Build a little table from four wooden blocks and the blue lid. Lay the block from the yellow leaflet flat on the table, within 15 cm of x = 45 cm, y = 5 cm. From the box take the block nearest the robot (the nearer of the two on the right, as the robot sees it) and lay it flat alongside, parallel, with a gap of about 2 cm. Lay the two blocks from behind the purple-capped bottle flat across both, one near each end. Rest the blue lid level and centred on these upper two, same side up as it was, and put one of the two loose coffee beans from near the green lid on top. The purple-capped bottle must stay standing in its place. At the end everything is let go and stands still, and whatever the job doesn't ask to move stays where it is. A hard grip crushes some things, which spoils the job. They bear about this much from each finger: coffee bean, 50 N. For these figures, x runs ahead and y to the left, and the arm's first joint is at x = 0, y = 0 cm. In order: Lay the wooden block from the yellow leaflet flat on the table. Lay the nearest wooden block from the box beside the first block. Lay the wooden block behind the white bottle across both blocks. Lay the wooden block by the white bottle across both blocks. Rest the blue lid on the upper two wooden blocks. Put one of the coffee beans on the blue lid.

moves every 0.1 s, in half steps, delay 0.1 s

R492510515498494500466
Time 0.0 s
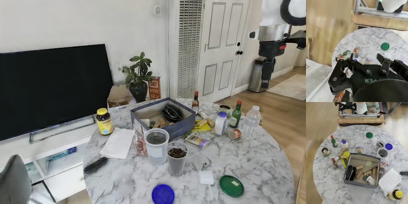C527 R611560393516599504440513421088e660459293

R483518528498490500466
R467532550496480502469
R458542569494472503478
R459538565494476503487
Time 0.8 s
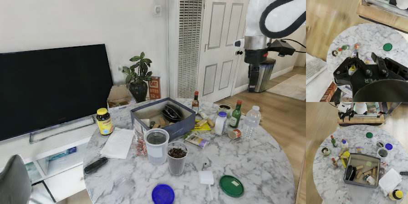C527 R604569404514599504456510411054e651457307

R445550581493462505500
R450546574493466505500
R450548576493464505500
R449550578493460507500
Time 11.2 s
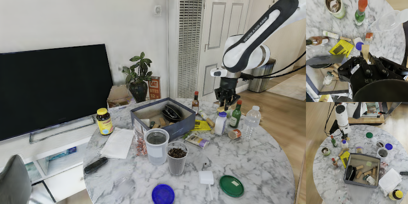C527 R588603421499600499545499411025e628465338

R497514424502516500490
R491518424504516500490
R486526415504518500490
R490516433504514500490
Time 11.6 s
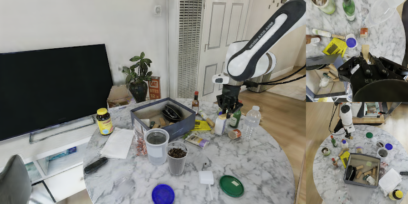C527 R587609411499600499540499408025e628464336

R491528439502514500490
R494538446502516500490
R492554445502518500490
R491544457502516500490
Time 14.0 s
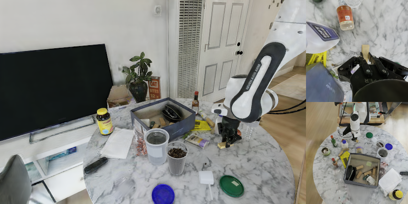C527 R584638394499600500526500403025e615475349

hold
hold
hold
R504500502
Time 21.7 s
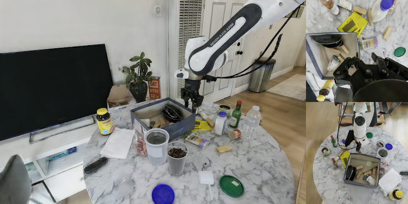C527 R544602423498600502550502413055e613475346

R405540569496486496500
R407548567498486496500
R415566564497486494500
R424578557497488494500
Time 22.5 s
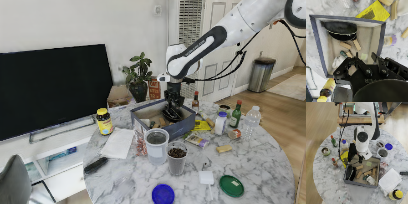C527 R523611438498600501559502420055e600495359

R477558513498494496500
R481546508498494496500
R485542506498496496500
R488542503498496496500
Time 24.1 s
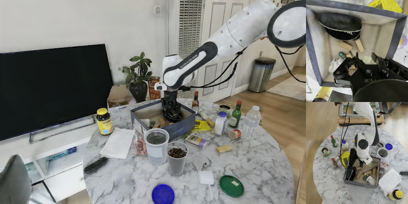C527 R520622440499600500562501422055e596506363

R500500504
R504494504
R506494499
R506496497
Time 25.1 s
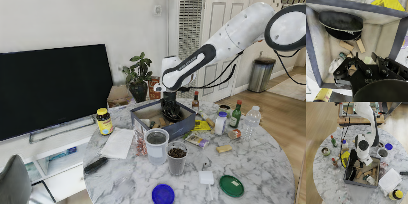C527 R519624441500600501563501422055e595508363

R504496498
R504496498
R502496498
R502498498
R502500496
R502500496
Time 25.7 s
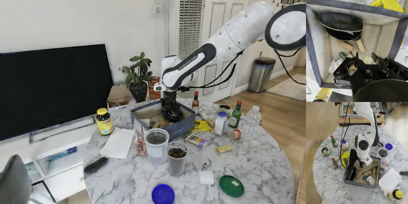C527 R519623441500600500563500422055e595507363

R502502496
hold
hold
hold
hold
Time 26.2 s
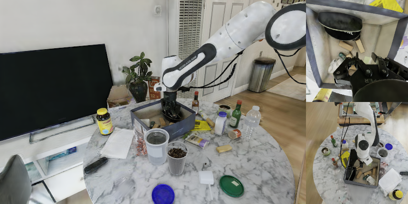C527 R520623440500600500563500422055e596507363

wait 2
R501510512500486500500
R502520522500472500500
R505538526500458500500
R503554526498452500500
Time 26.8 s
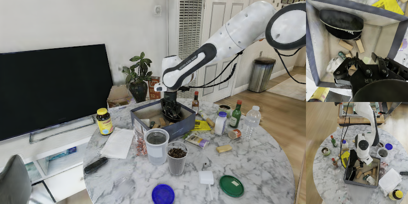C527 R520623440500600500567500425055e596507363

R499570524498446502500
R491578523498446502500
R487564524500460504500
R481560524503476506500
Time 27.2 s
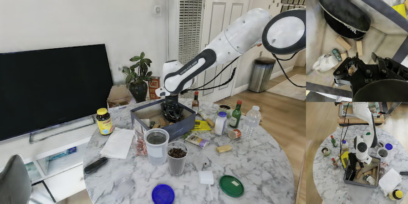C527 R523631441502600498585497447055e596511365

R481554524503488506500
R481550524503492506500
R483548524503494506500
R483538524503496506500
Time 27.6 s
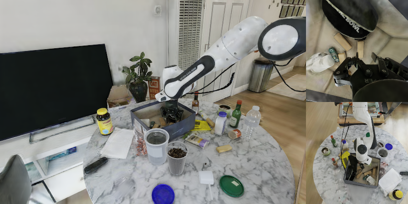C527 R522637441503600498589497454055e595515367

R485536524503498506500
R485534524503500506500
R484534522503500506500
R484536522
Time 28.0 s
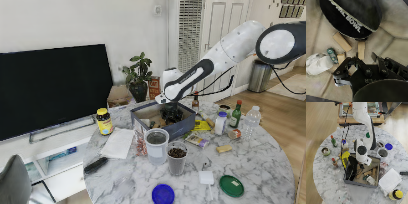C527 R522640441502600499589497455055e595518367

R486536522
R486532522
R486526522
R486520522
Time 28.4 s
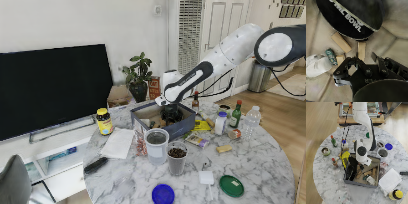C527 R522642441502600498589497455055e595519368

R486516522
R486516522
R488516519
R490512515
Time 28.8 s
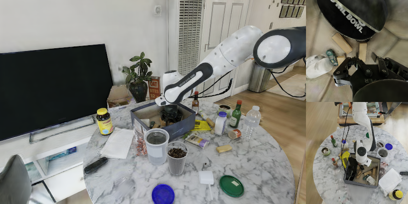C527 R521643442501600499589499455055e595521368

R493506509
R494500503
R496496500
R500494498
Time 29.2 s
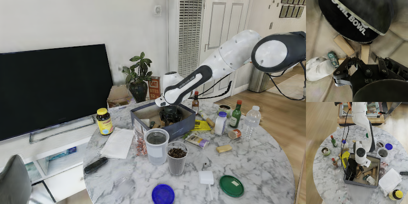C527 R520645444500600500589500455055e595524369

R502496496
R504498496
R506498495
R506498495
R506498495
R506498495
R506498495
R506498495
R506498495
R504496496
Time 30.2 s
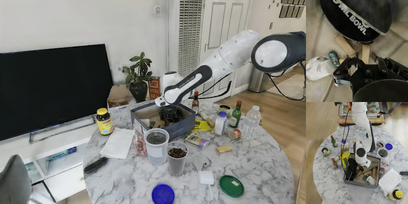C527 R520645444499600500589501455055e595524369

R504496498
R502494498
R502494500
R502496500
hold
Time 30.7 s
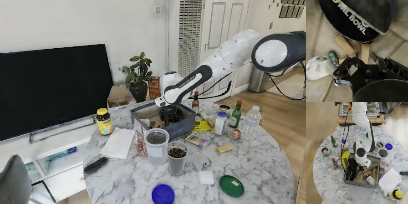C527 R520645444500600500589500455055e595524369

hold
hold
hold
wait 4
R500500500500500500460
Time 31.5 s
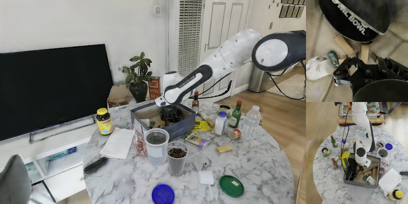C527 R520645444500600500589500455055e595524369

R500500500500500500460
R500500500500500500460
R498500500500500500460
R498500500500500500467
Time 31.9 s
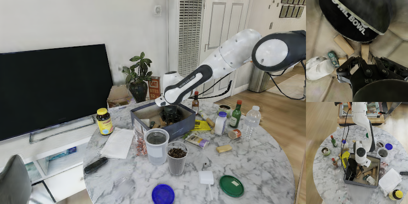C527 R520645444500600500589500455029e595524369

R500500500500500500475
R500500500500500500475
R500500500500500500475
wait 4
R500478500
R500458500
R500422496500504500490
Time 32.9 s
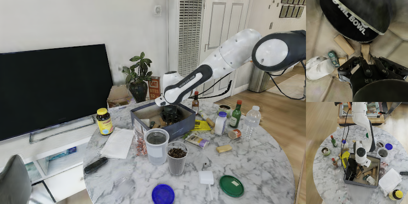C527 R520644444500600500589500455025e595524369

R503394492500510500490
R507368477498516498490
R512352460498522498490
R519352435496524500490
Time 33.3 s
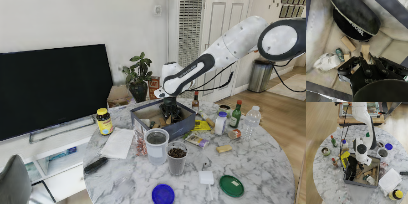C527 R520629445500600501588500452025e597514367

R522358413496526500490
R528390396494526503490
R530418388494524503490
R532440388496522502490
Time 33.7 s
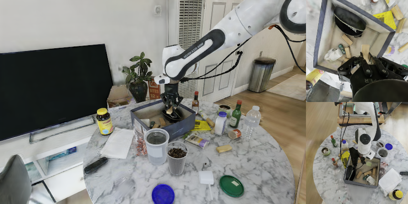C527 R522609437501600501583500444025e601496360

R523464415496518502490
R519474417498518504490
R514482414501518506490
R513484406501520508490
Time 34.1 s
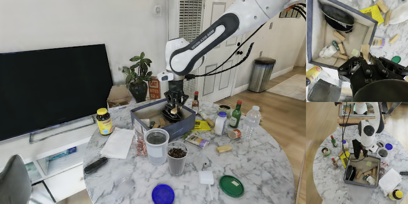C527 R527603424503600499578497437025e605485353

R507486423501516508490
R515482422501518508490
R521480421501518508490
R526478412501520508490
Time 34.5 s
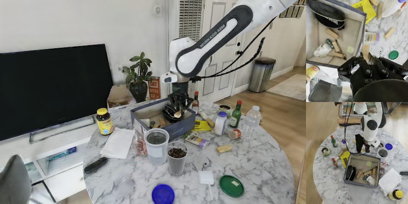C527 R530602413504600499573497432025e608478346

R518480429503516508490
R526478431503518508490
R535478434503520510490
R546478430503520510490
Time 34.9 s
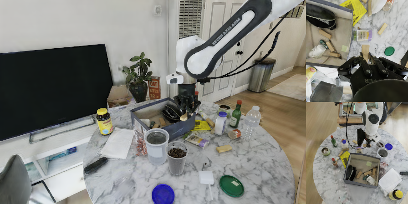C527 R536600402504600499568496427025e613471340

R534480444503516510490
R543476451503516508490
R549474456503518508490
R562474457503520508490
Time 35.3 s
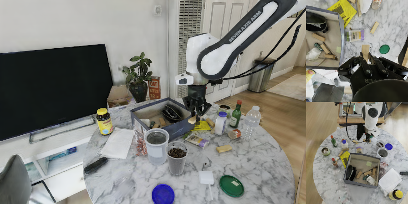C527 R544599395504600499564497423025e618467334

R547478471503518510490
R554478478505518509490
R560478483505518509490
R571478484505520507490
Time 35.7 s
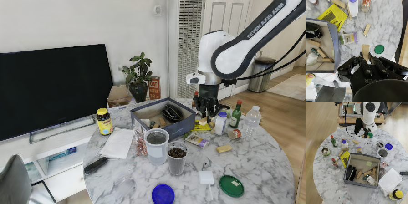C527 R555597388503600498557496418025e625462326

R553478490505516507490
R553488492505516507490
R556500494505518509490
R566512495505520509490
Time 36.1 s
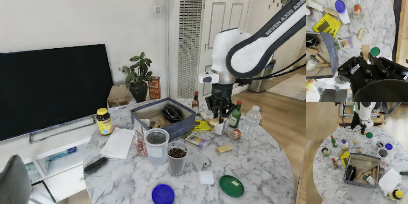C527 R567596385504600498551496414025e631459320

R548510501505516507490
R540524501505516507490
R531538505507516507490
R533554504507518507490
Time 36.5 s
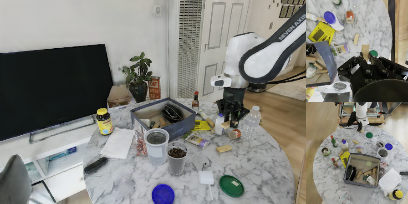C527 R578600383503600497544496410025e635458318

R521544508505514507490
R513558511505514506490
R506570515505516506490
R504586518505518506490
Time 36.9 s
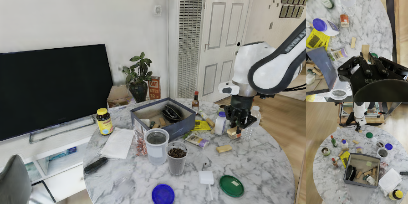C527 R584607381502600498539497408025e635458319

R498572520504514504490
R495578523502512504490
R489580525504512504490
R487582526504512504490
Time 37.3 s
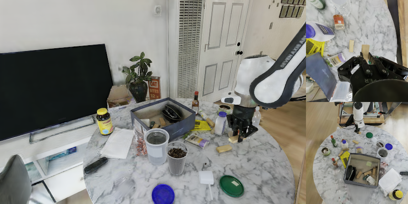C527 R588618380501600498533498406025e629461327

R485580524504512504490
R483572524504510504490
R477562527504508504490
R473552529504506504490
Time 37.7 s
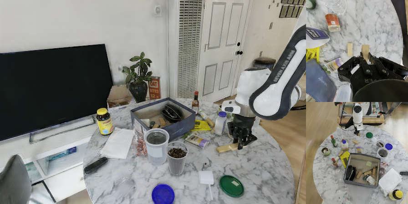C527 R590628379501600498528498404025e623466336

R471540531504504504490
R471532529504504504490
R471530529504504504490
R471528527504504504490
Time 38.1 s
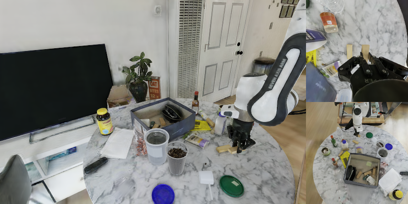C527 R590633380501600498526497403025e620469341

R473530525504504504490
R473530525504502504490
R473526525504502504490
R471520525506502503490
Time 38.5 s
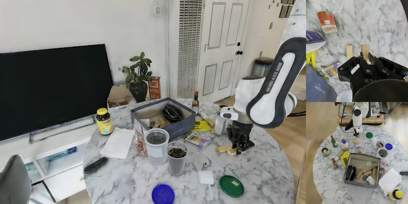C527 R590636380502600497524497403025e618471343

R471516525507502505490
R470512523505500506490
R470510523504500504490
R470508523
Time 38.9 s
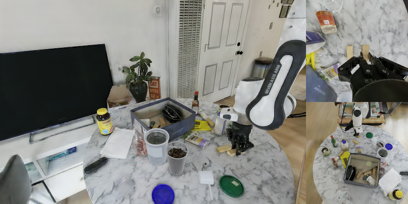C527 R590637380501600498524498403025e617472344

R474508519
R483508512
R490506503
R496504498
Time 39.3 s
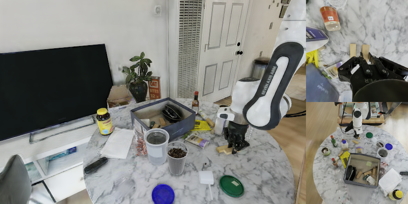C527 R587638383500600500524500403025e616473346

hold
R500496498
R500496498
R502496498
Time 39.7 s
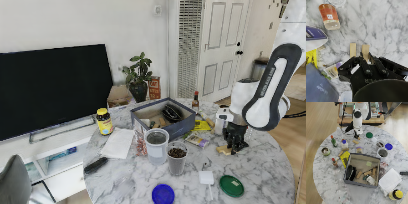C527 R586639383500600500524500403025e615474346

R502496498
R502496500
R502496500
R502496500
R502496500
R502496500
R502496500
R502496500
R502496500
R502496498
R502496498
R504498498
R504498498
R504500498
R502510498
R502520498
R502526500
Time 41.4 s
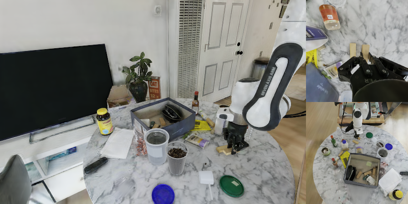C527 R586638383500600500524500403025e616473346

R500528500
R498532502
R496536504
R497538506
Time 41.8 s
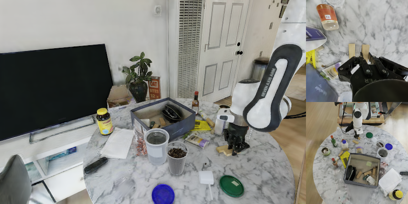C527 R587640382500600499524499403025e615474347

R495536507
R495536509
R493532511
R493530513
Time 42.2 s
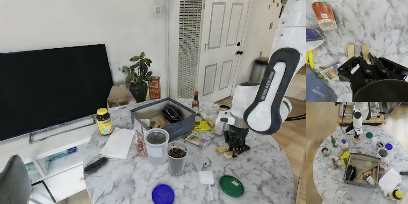C527 R587642381500600499524499403025e614475348

R491526513
R493524513
R493522513
R493522511
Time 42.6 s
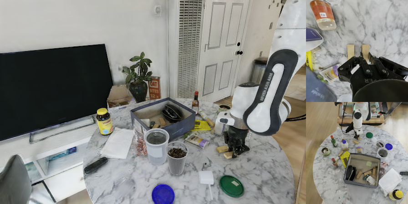C527 R587643382500600499524499403025e613476349

R495520511
R497516506
R498508504
hold
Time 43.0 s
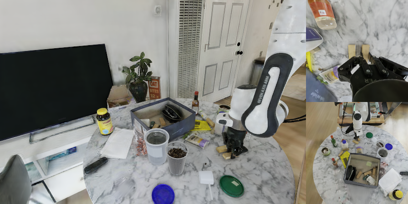C527 R587645383500600499524500403025e612478351

hold
R500494498
R500494498
R502494498
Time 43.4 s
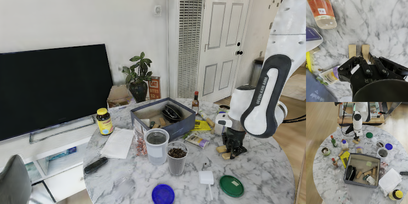C527 R586646383500600500524500403025e612479351

R502496498
R502496498
R502496498
R502496498
R502496498
R502496498
R502496498
R502496498
R502496498
R502496498
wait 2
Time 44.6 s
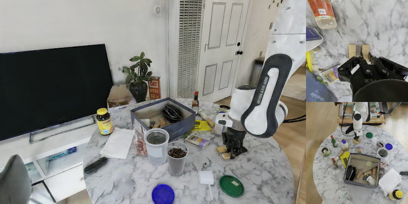C527 R586645383500600500524500403025e612479351

hold
hold
hold
R500500500500500500514
R500500500500500500510
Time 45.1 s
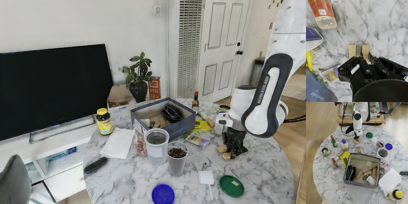C527 R587645383500600500524500403025e612479351

R500500500500500500510
hold
hold
hold
